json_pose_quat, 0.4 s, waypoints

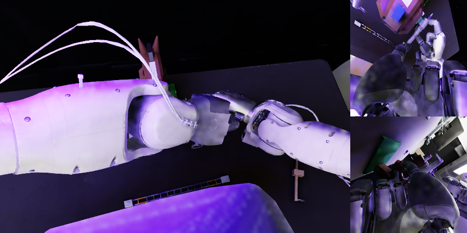R 485 -80 100, -4 82 -58, -100 -5 0, 25, tips -48 -75 194, -45 -110 198, -27 -77 97, -7 -80 92, 12 -87 82. L 411 -71 212, 43 2 -90, 8 -100 1, 24, tips -46 75 188, -44 111 193, -27 81 96, -7 82 90, 12 88 79. Camera 173 13 798, 42 -6 -91, -13 -99 0
{"right": {"position": [0.485, -0.080, 0.100], "rotation": [0.316, -0.641, 0.614, 0.334], "gripper": 0.025, "thumb": [-0.048, -0.075, 0.194], "index": [-0.045, -0.110, 0.198], "middle": [-0.027, -0.077, 0.097], "ring": [-0.007, -0.080, 0.092], "little": [0.012, -0.087, 0.082]}, "left": {"position": [0.411, -0.071, 0.212], "rotation": [0.004, -0.974, -0.038, -0.222], "gripper": 0.024, "thumb": [-0.046, 0.075, 0.188], "index": [-0.044, 0.111, 0.193], "middle": [-0.027, 0.081, 0.096], "ring": [-0.007, 0.082, 0.090], "little": [0.012, 0.088, 0.079]}}

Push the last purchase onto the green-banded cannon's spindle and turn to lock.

{"right": {"position": [0.487, -0.101, 0.122], "rotation": [0.318, -0.641, 0.614, 0.334], "gripper": 0.027, "thumb": [-0.047, -0.076, 0.194], "index": [-0.044, -0.109, 0.198]}, "left": {"position": [0.411, -0.071, 0.338], "rotation": [0.004, -0.974, -0.039, -0.222], "gripper": 0.026, "thumb": [-0.046, 0.076, 0.188]}}
